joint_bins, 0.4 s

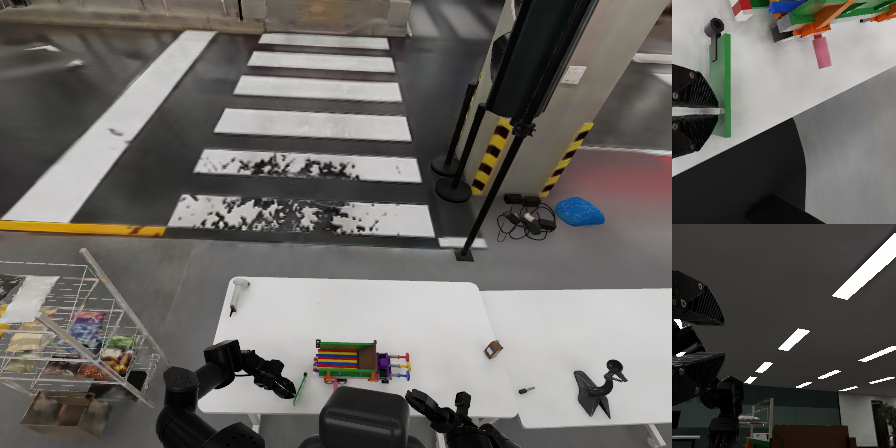R joints 6 -57 42 -79 -107 28 82, 266 -219 214, 47 79 39, 15 37 -92, 25. L joints -54 51 -98 -65 22 -29 -52, 329 191 39, -25 -63 -73, -93 37 -1, 6. Camera -95 78 1398, 69 -4 -72, -2 -100 3

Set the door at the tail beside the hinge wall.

128 128 128 128 128 128 128 63 129 128 128 128 128 128 129 0
